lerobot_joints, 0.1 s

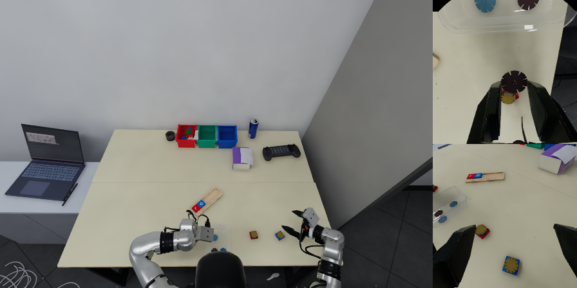R joints -11 -63 -23 17 32 27 78, 289 -289 157, 60 68 -41, 71 -69 -11, 84. L joints -80 52 -71 -33 -3 82 -75, 243 105 86, 5 -2 -100, -100 8 -5, 27. Camera -48 17 1029, 65 -2 -76, -3 -100 0
{"right_j1.pos": -11.4, "right_j2.pos": -62.6, "right_j3.pos": -23.3, "right_j4.pos": 16.8, "right_j5.pos": 31.7, "right_j6.pos": 27.1, "right_j7.pos": 78.2, "right_grip.pos": 100, "left_j1.pos": -79.8, "left_j2.pos": 51.8, "left_j3.pos": -70.9, "left_j4.pos": -33.5, "left_j5.pos": -3.1, "left_j6.pos": 82.4, "left_j7.pos": -74.9, "left_grip.pos": 33}

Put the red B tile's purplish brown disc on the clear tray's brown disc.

{"right_j1.pos": -11.4, "right_j2.pos": -62.6, "right_j3.pos": -23.3, "right_j4.pos": 16.8, "right_j5.pos": 31.7, "right_j6.pos": 27.1, "right_j7.pos": 78.2, "right_grip.pos": 100, "left_j1.pos": -82.5, "left_j2.pos": 40.8, "left_j3.pos": -72.8, "left_j4.pos": -32.3, "left_j5.pos": -3.7, "left_j6.pos": 92.4, "left_j7.pos": -73.9, "left_grip.pos": 26}
